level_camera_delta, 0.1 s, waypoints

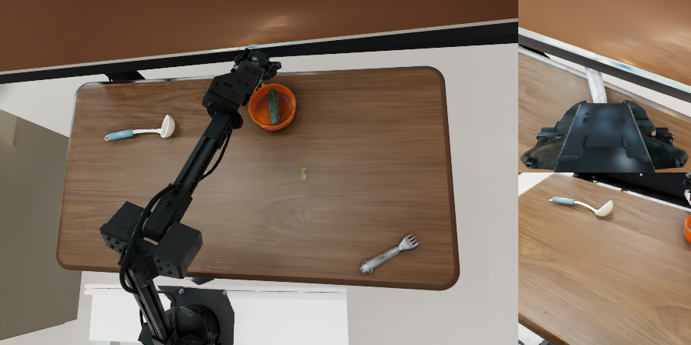R -131 640 307, -14 91 40, 94 -1 34, 39. Camera 711, -18 96 20, 98 19 0

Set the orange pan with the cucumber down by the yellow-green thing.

R492504504504497501501
